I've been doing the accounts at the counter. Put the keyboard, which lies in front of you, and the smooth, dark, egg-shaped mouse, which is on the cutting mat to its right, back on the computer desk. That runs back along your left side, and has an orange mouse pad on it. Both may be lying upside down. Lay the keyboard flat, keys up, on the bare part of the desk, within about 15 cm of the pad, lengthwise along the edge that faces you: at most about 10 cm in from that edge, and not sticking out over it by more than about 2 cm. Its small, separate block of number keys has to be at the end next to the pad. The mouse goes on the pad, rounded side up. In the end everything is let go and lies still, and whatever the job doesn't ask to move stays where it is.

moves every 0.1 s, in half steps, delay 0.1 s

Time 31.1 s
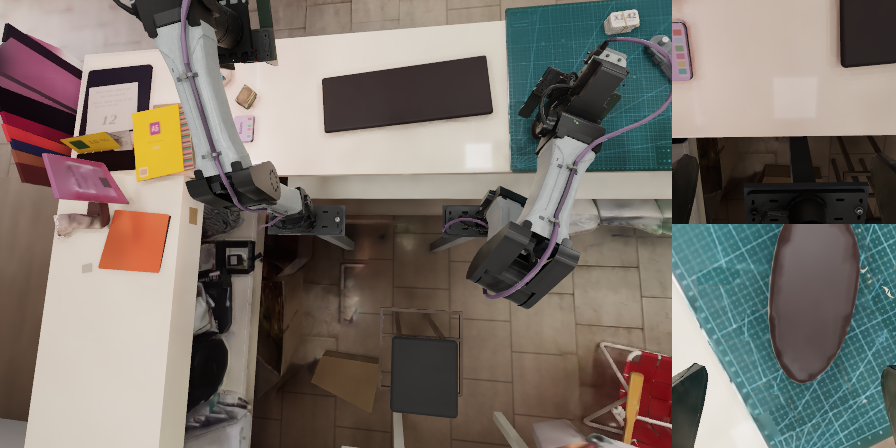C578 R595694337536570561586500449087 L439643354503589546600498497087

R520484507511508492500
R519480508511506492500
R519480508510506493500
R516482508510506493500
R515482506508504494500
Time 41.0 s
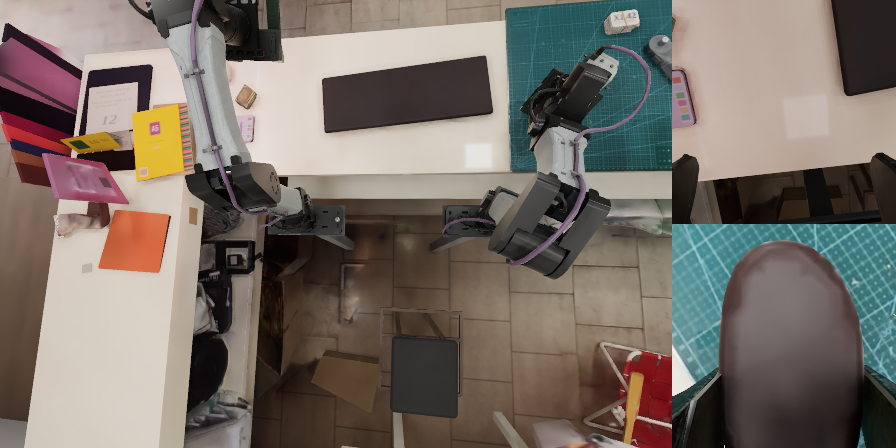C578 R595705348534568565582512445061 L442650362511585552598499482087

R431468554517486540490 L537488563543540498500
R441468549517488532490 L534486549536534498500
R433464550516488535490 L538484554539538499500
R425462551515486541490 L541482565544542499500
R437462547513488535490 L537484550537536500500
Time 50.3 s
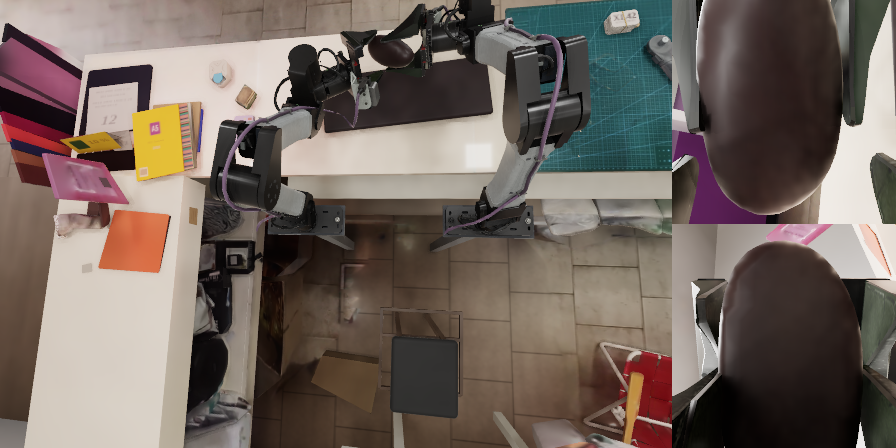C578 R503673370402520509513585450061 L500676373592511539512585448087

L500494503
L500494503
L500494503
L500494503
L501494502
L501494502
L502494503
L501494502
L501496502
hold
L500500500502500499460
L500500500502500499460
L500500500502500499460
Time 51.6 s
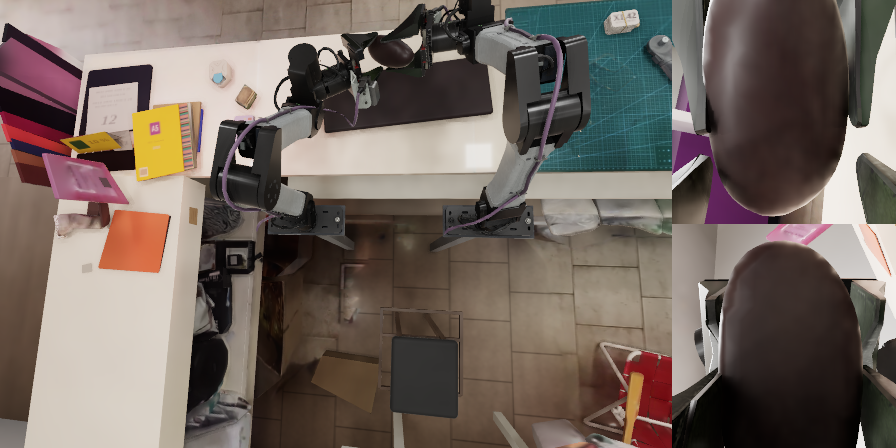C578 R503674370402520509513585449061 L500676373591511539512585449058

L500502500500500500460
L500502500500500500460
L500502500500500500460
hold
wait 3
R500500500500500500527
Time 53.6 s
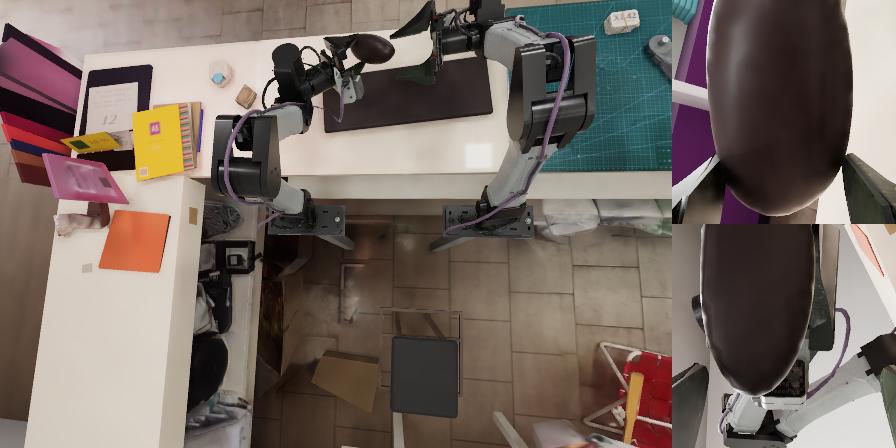C578 R510675369403523510515585449086 L487679379588511546517583448058

R522496489518486494500 L441512514475488494490
R503518488523482488500 L438510514467482489490
R494532489530478480500 L426500515463474487490
R496540491534478475500 L418490511462468486490
R496528491527482480500 L441484504473476490490
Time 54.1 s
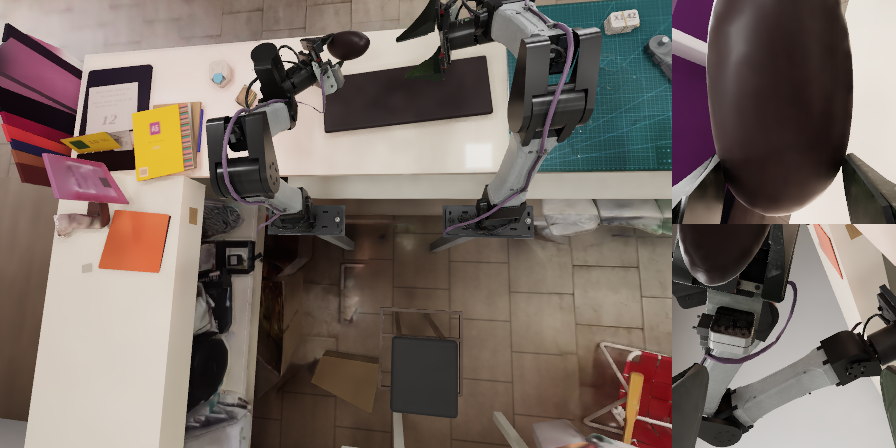C578 R512678369405529505526590466086 L472681383580515558530573439058

R498530491528482477500 L440476500474472489490
R504534492529480476500 L432478496472468489490
R503526498524484479500 L439480495476472491490
R508528497524480479500 L432472493477468490490
R510530497526478478500 L430472487474466489490
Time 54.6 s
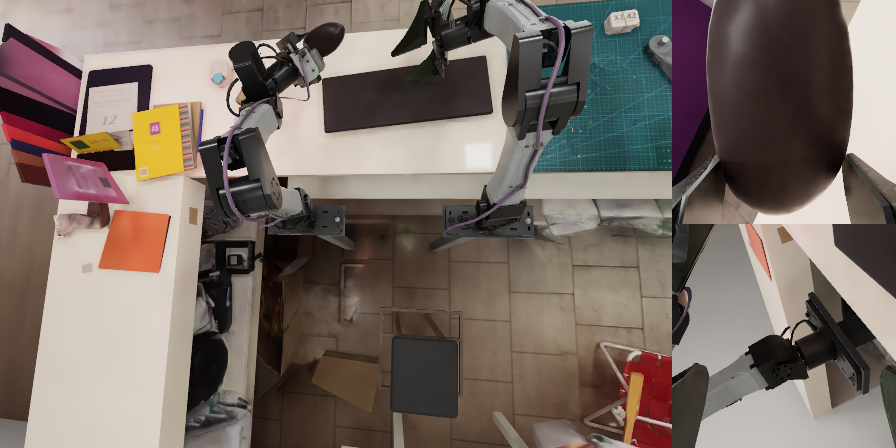C578 R511684368408540500540591485086 L461678383570519569545564438058

R510524500523480480500 L440476487478470491490
R514526495523478478500 L434470482480468490490
R518528494525476476500 L432470476479466488490
R516522495520480480500 L439476475480470490490
R520524497522476479500 L437468472482466489490
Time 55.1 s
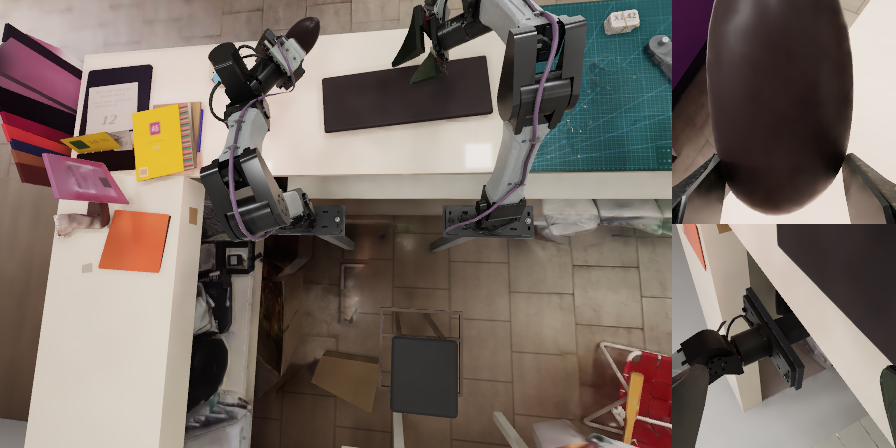C578 R513690368414551497551586506086 L447673380554524581561555443058

R525526496523474478500 L437468465480464487490
R520520497518476481500 L446474468482468489490
R526522495519474478500 L441468461483466488490
R529522496520470477500 L439470455482462486490
R525516496516474481500 L449476458484468489490
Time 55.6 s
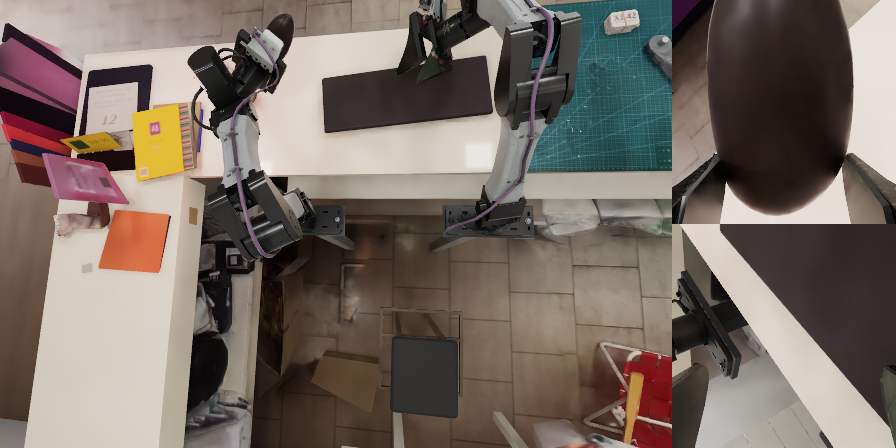C578 R517695369421561493557578526086 L435669375538528588575546453058

R530518497517472480500 L448472454484466489490
R535518497519468478500 L447472449483462488490
R531514495514474482500 L455476456486468488490
R535514497516470481500 L452472449486464488490
R540516497516466478500 L451474441485462486490
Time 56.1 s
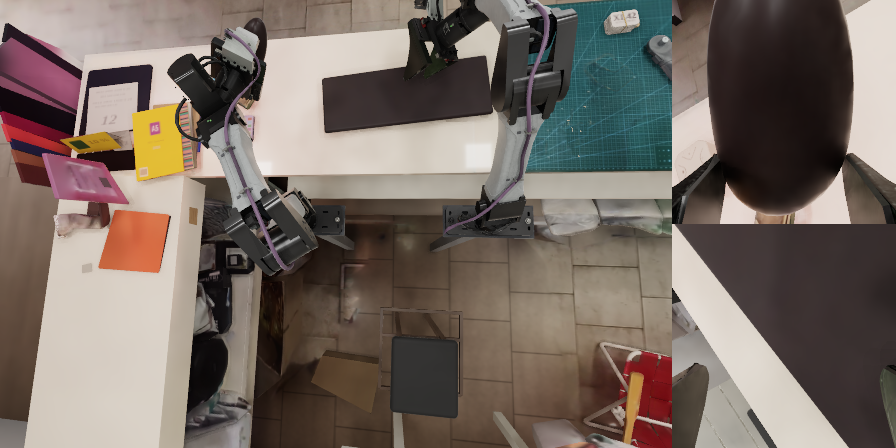C578 R521699370429569490559567545086 L425665368520533592586539467058

R534510499513472480500 L461478451489468488490
R540510497513470480500 L459474445489464488490
R546510495514464479500 L459478441486462485490
R554512502518458477500 L445474429485452484490
R561512505518456474500 L443470423487450482490
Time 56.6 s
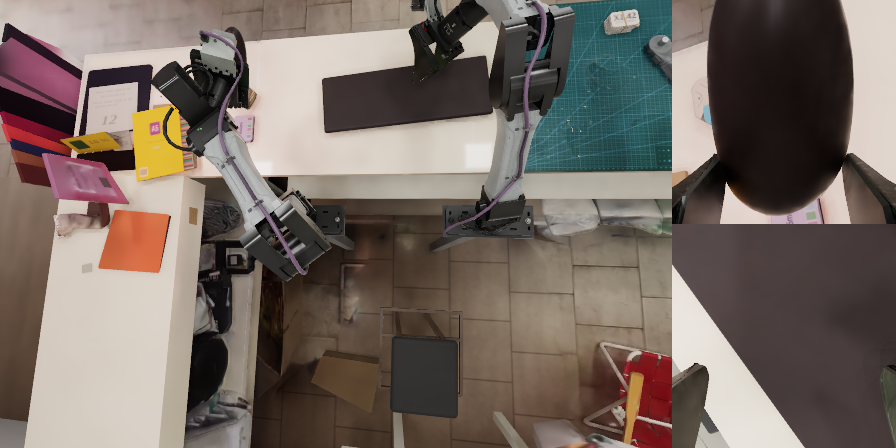C578 R527702373438578487554553565086 L414662359499540592594531488058

R565510507517454472500 L450476423486450481490
R569508506517452472500 L451480421486450478490
R572506506515452474500 L455484423486450478490
R574504505512450473500 L455484423486448478490
R556500498506464478500 L475488444490464483490
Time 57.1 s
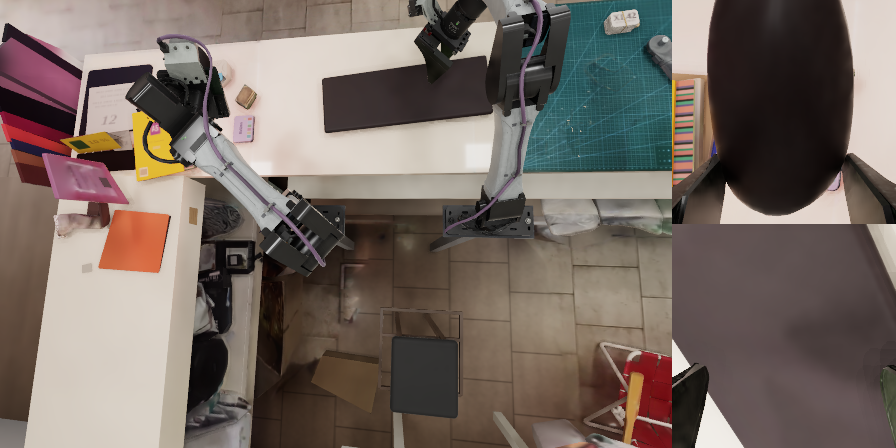C578 R536705377454587485539535585086 L402658347474548584596521518058

R556498498504466479500 L477490450491466484490
R555496497501468482500 L480496453492468483490
R556494501501470482500 L474494452492468483490
R548494497498478484500 L481494464493476488490
R544494492496482485500 L486496471493480488490
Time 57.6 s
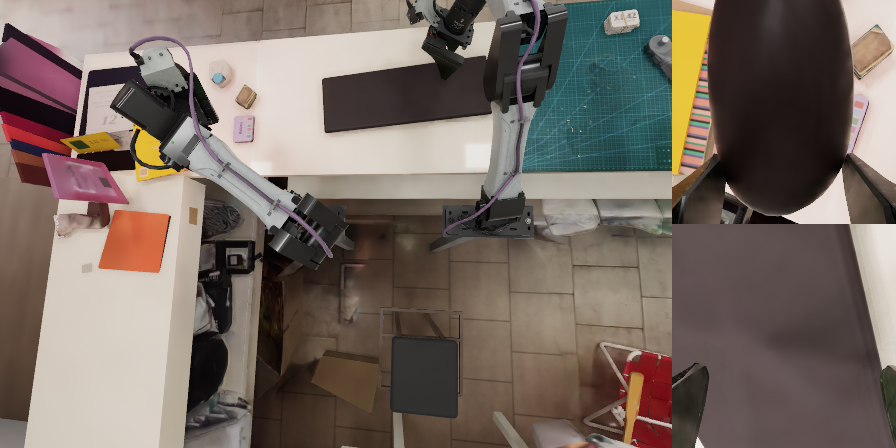C578 R541706380464592484524525594086 L396657339462553576592515536059

R541492492495484486500 L491498474494484489490
R540492493496484488500 L490496473496482491490
R540492493496486488500 L489494476496484491490
R540492490495488486500 L490492477496486491490
R538492491495488486500 L489492478497486492490
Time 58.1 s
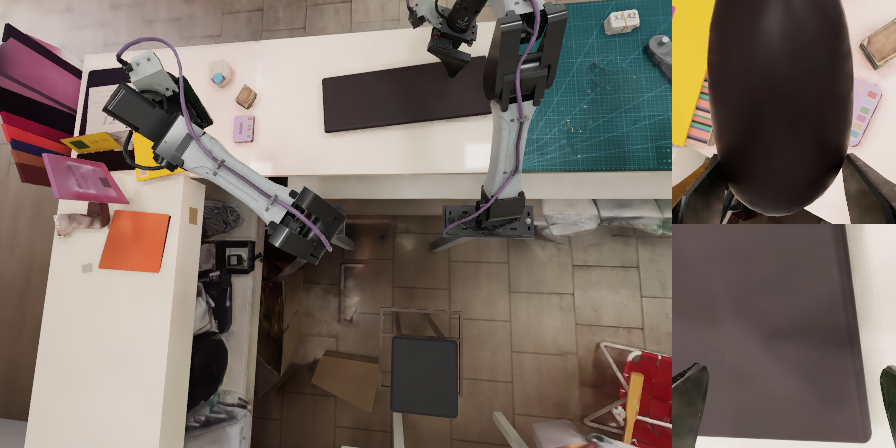C578 R545706381469594484516522596086 L393657336458556571589511544059

R537492493494488489500 L490494477497486492490
R534492489493490490500 L496494481497488492490
R530492487493494490500 L498494484496492495490
R526492485491498492500 L502494489498494497490
R524492485491500492500 L504494489
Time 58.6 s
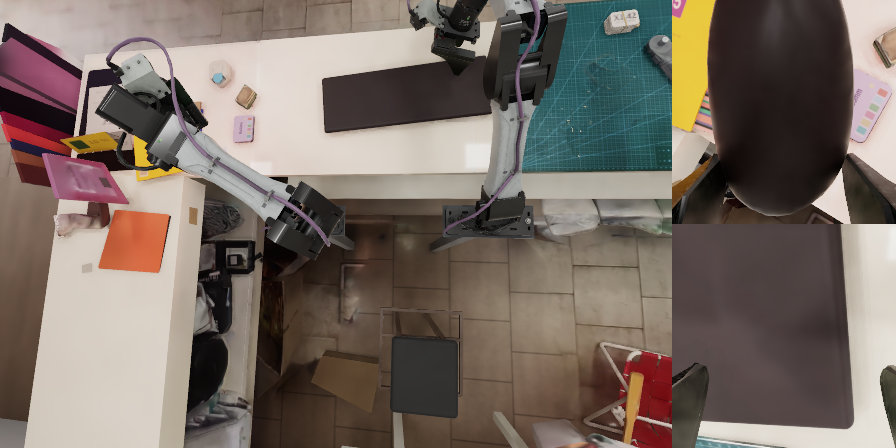C578 R547706382473595484511519597086 L391657334455558568587510548059

R522492483491500494500 L503494490
R522492483491500494500 L504494492
R519492486491500494500 L504494492
R513494488494500495500 L504494495
R506498491 L503498498
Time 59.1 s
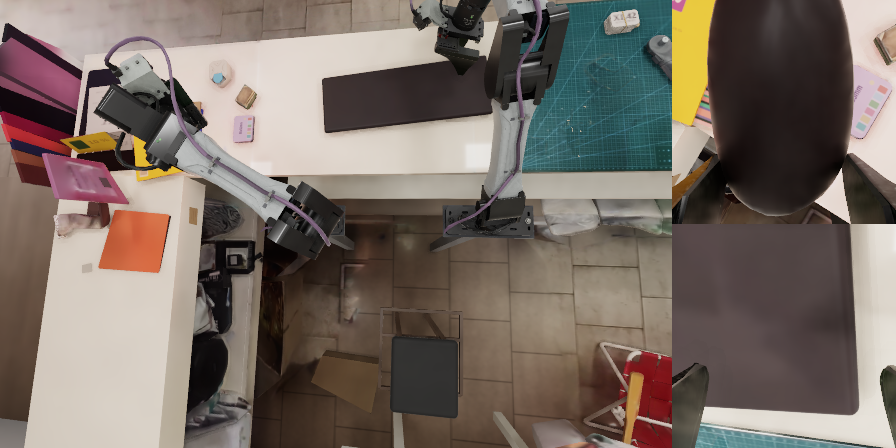C578 R549705381475595482512522597086 L392657333455559567586509549059

R501500492
R499500496
hold
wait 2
R516500508504486495500 L480498483498486494490
R533498518507472490500 L459498465496470488490
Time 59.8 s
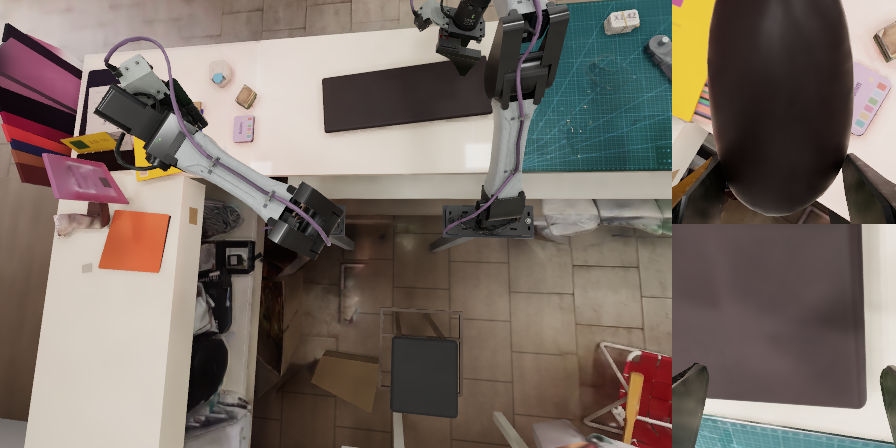C578 R550704381476595481511522597086 L392656333455559567586509550059

R540514523503466488500 L440500450494458482490
R542530526499466486500 L434512445490452477490
R532550516492476489500 L434524442491452474490
R524558505487484492500 L435528439491452472490
R514538502492492496500 L433532437492452473490
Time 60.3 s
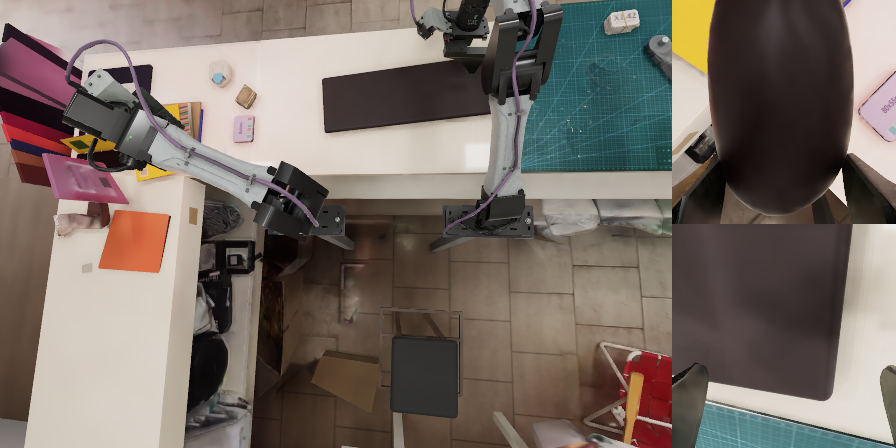C578 R555711384486596475495525597086 L378655323444567550568502573059

R510514503 L433534440492452473490
R506496505 L453530457494466479490
R505494506 L453532457494468479490
R505494506 L450536453494466479490
R505494506 L452534456496468481490
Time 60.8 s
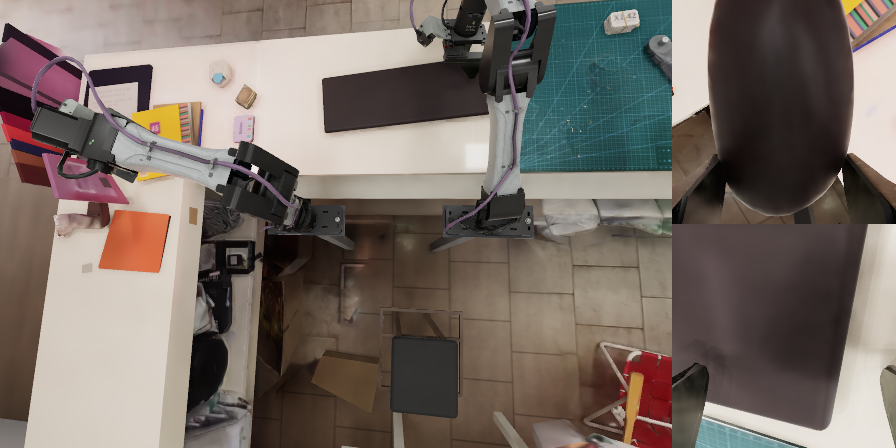C578 R555714383487595472494527596086 L366659314442574534548498588059

R505494506 L450544453496466481490
R504494505 L451548451496466478490
R501494504 L449546451496468481490
R500496503 L446552448494468479490
R500496503 L451558447496468478490
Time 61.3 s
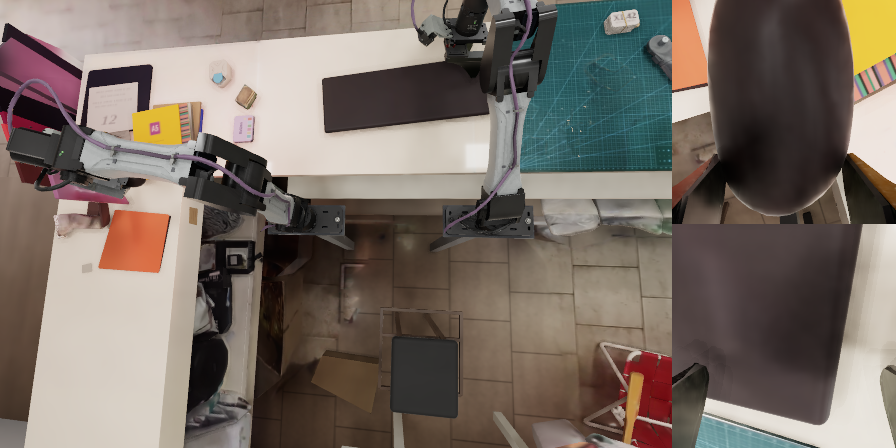C578 R556714384487595473494526596086 L354665305444580520528496596059

L448560444496466478490
L451568441496466478490
L456572441496468478490
L459574441496468478490
L469558455497476482490
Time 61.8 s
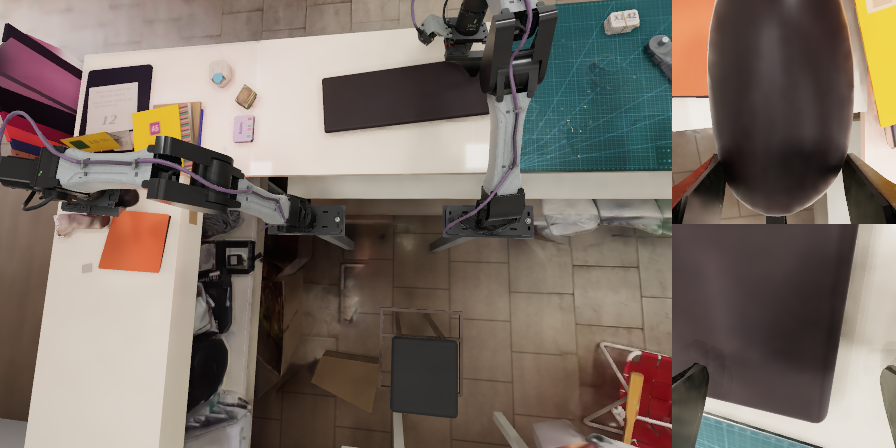C578 R556714384487596473494526596086 L343675294450586508508495600059

L472562456497478482490
L474566455497478482490
L468578447497474482490
L478570454497478482490
L479574456497478482490
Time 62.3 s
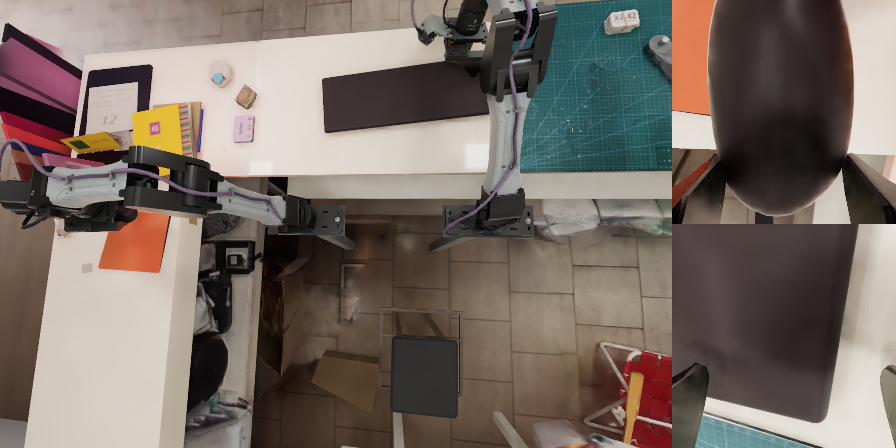C578 R556714384487596473494526596086 L336685286456590501493496600059

L477574455496478485490
L472582449496476485490
L481576457498480487490
L487576462498484487490
L489568471497488490490
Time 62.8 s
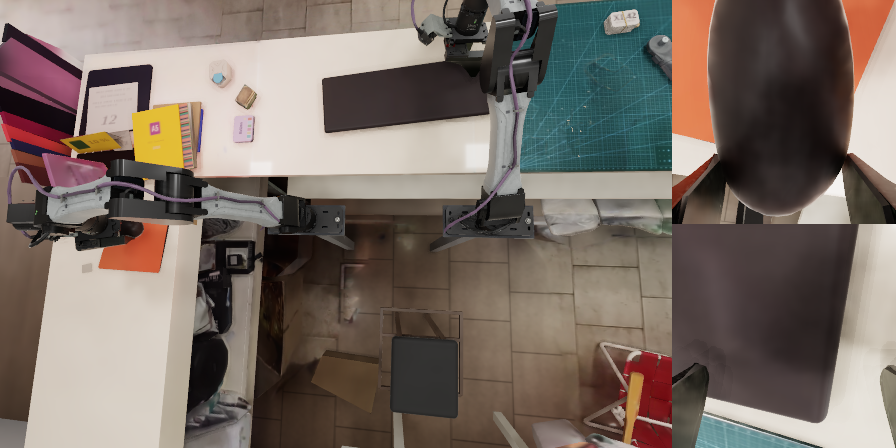C578 R556714384487596473494526596086 L332696279463593495480497598059

L488566474497490492490
L490564477497490492490
L496560481497492492490
L502556486497494492490
L506556488498496491490
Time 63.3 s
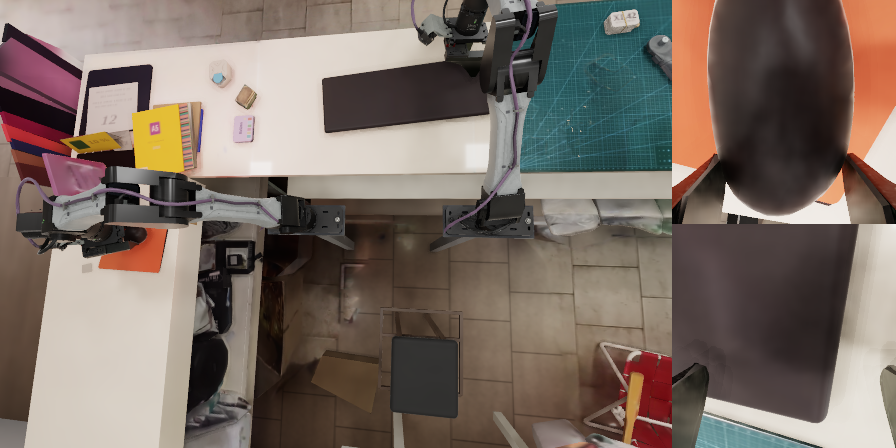C578 R556714384487596473494526596086 L329701276463593493476497597059

L510558490497498490490
L514564489499498488490
L520570490499498486490
L523572490499496486490
L523566490499498486490
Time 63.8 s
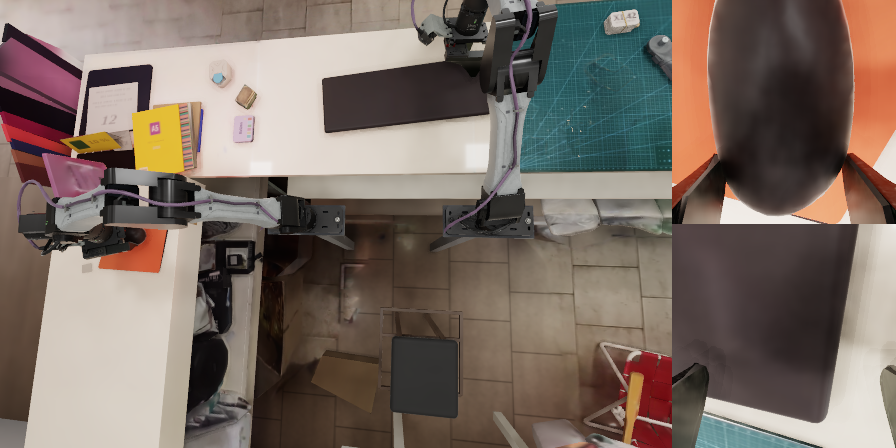C578 R556714384487596473494526596086 L327704275461592493475497597059

L522558493499498486490
L522552493499498486490
L522550493499498486490
L522550493499498486490
L522550493499498486490
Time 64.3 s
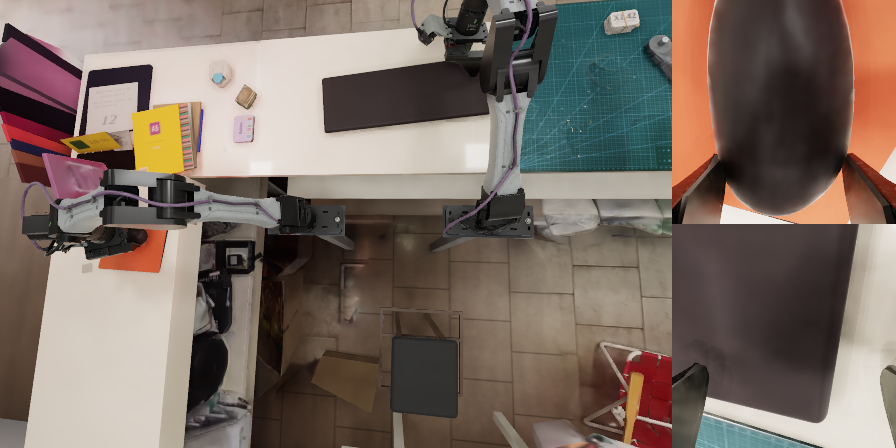C578 R556714384487596473494526596086 L327705275462592493475497597059

L524546495498498487490
L518530497498500491490
L510512497
L510512497
R504498489497500500500 L510512497499500496529
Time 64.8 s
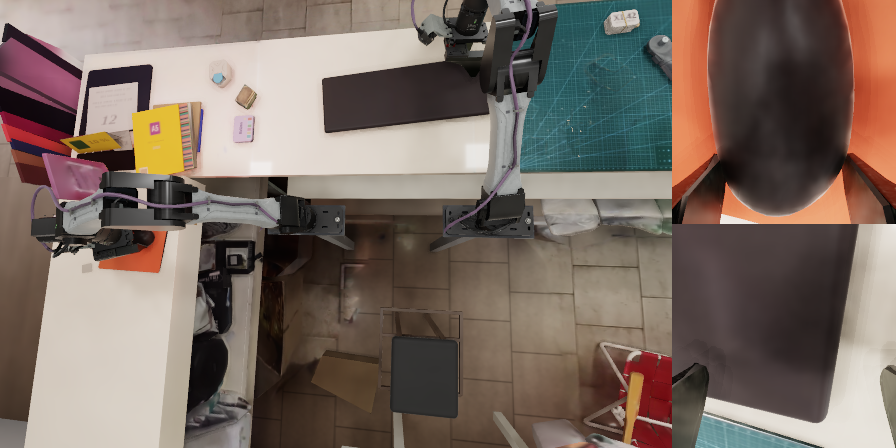C578 R556714384487596473494526596086 L329709275465593493474498597059

R510498480493502498500 L510512497499500496529
R513498468489504498500 L514482499499500496526
R517498455486506498500 L511444502
R513498458486506498500 L510436503
R508496454486510498500 L514410499497506510500
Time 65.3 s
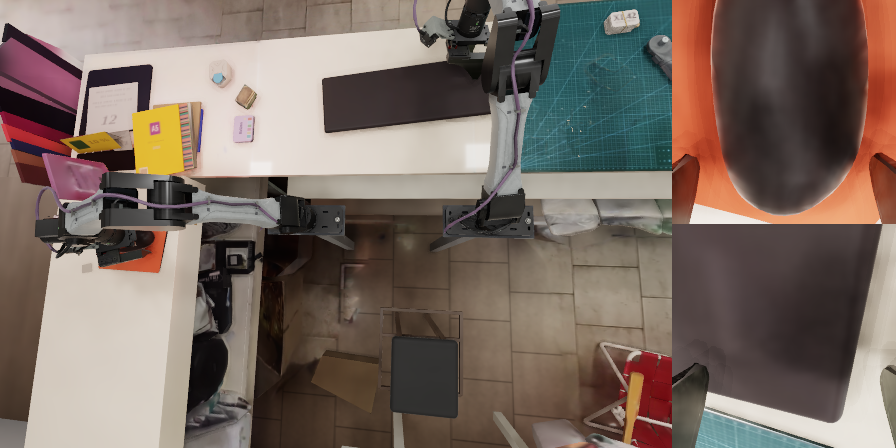C578 R558713381487594470495530595086 L331710274468595492474499597086

R502494449484514499500 L521390494497510520500
R500496450484514499500 L524388495497510522500
R499496446484518499500 L525380486495516534500
R495498436483522500500 L524386485494522542500
R491500424483528500500 L530394483493528548500
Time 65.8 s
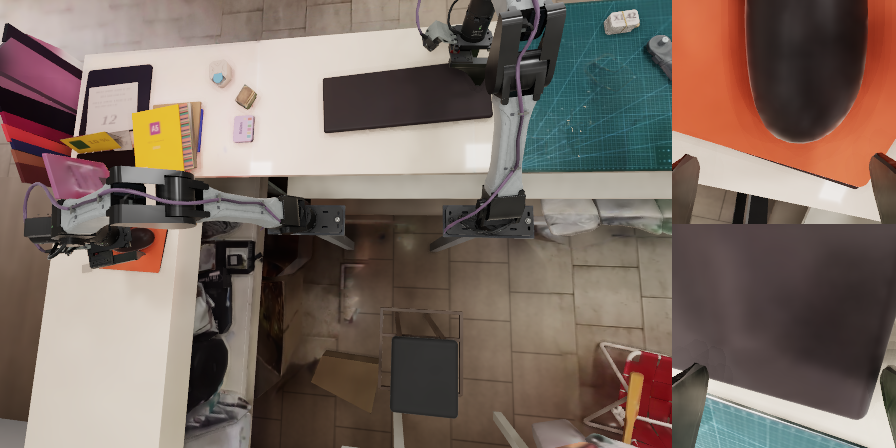C578 R559712375487593467499534594086 L338698271460591490477500597086

R487500425486530501500 L521386484493532555500
R481504427488532504500 L509380488494534562500
R476506431491532504500 L504376492495536564500
R473508433492534506500 L491400502495532551500
R468510434493534508500 L480422510497526537500
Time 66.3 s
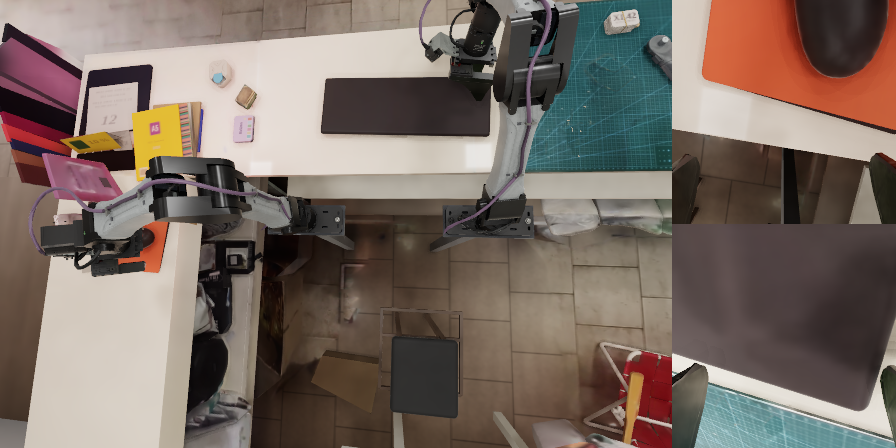C578 R559711363485593466512536592087 L347686265438578492487500599086

R464510435493534508500 L473442518499522526500
R460510433492534509500 L482456519500518517500
R457512432492534509500 L486460518501514514500
R457512432492534509500 L488460517501512514500
R453510433490534510500 L488462514501510514500
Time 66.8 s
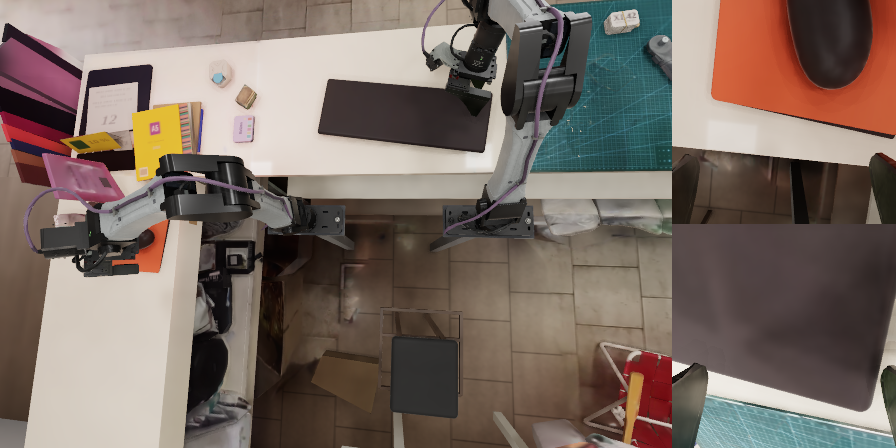C578 R557711354481593470526535590087 L344683266434575496493500600086

R450510433490532510500 L491464512500508513500
R445510433490532510500 L493472508500504510500
R443510433491532512500 L495486504
R441510434491532512500 L497496500
R439510435491532512500
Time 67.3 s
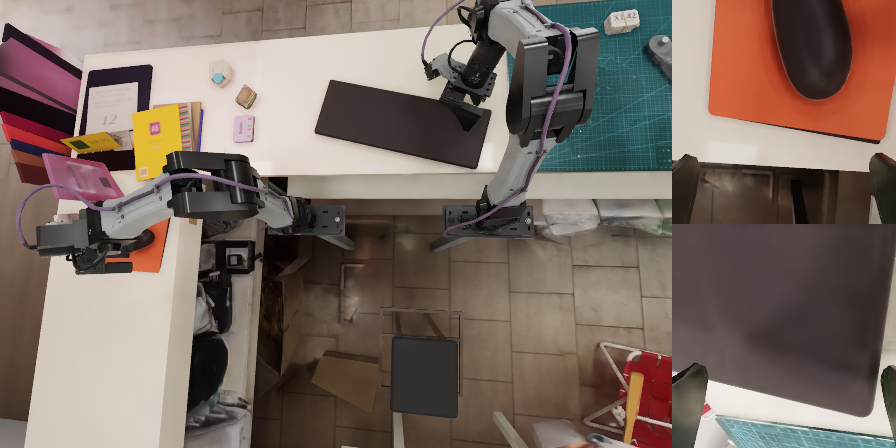C578 R553710344477594474539533586087 L344679267429571498496499600086

R446510448488526511500
R446510451490524513500
R448512454490522513500
R449510448490522513500
R454510455488518514500
